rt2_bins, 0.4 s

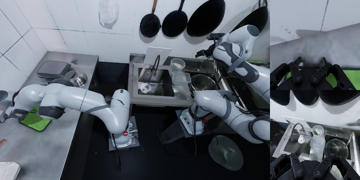R 348 -366 725, 50 -1 -87, -1 -100 1, 88. L 273 1126 326, 22 39 -89, 87 -49 0, 88. Camera -259 311 1274, 53 -16 -83, -17 -98 8

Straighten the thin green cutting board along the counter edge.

0 128 128 128 128 128 128 0 114 112 128 128 129 138 0
